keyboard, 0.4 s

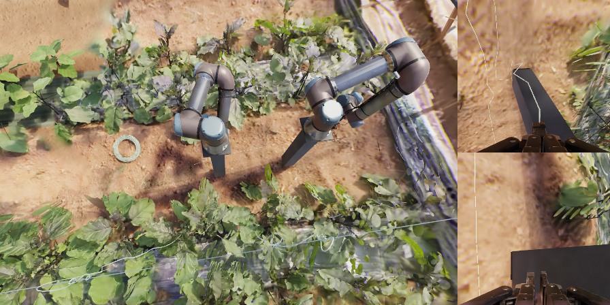R -95 1796 587, 25 81 -54, 7 -57 -82, 9. L 691 1592 678, -46 79 -39, 23 -32 -92, 1. Camera 2102, 0 95 30, 100 0 0

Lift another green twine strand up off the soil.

R> x1 L> d43 r65 s4 i5 e2 j6 x1
